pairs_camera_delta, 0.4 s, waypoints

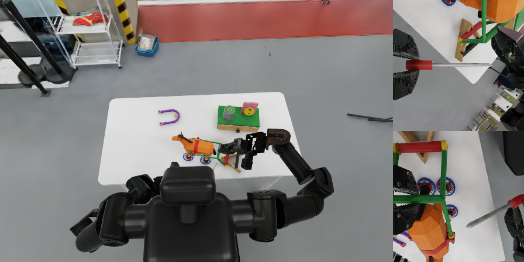R 129 108 1257, -69 22 69, -70 -47 -55, 14. L 41 277 1203, 89 5 45, 40 40 -82, 15. Camera 1280, 0 -47 -88

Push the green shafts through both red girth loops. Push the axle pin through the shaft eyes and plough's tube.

R: position x=+0 y=+0 z=+0 rotation rx=+0.0 ry=+0.1 rz=-0.1 grip=-14 | L: position x=+52 y=+29 z=-2 rotation rx=-21.0 ry=-10.8 rz=-9.1 grip=-15
